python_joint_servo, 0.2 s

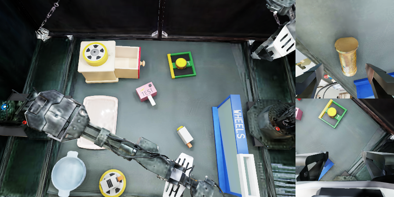R joints -48 -39 24 1 80 -1, 166 -306 298, 30 28 -91, 69 -72 0, 64. L joints -21 40 -23 -1 46 3, -230 -98 52, -18 -39 -90, 91 -42 0, 64. Camera -201 28 784, 36 2 -93, 4 -100 -1
right.servo_j([-0.843, -0.680, 0.427, 0.018, 1.395, -0.009])
right.gripper.move(0.064)
left.servo_j([-0.375, 0.704, -0.394, -0.020, 0.807, 0.052])
left.gripper.move(0.064)

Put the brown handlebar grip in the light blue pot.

right.servo_j([-0.838, -0.677, 0.411, 0.023, 1.389, -0.013])
left.servo_j([-0.375, 0.692, -0.397, -0.023, 0.791, 0.055])
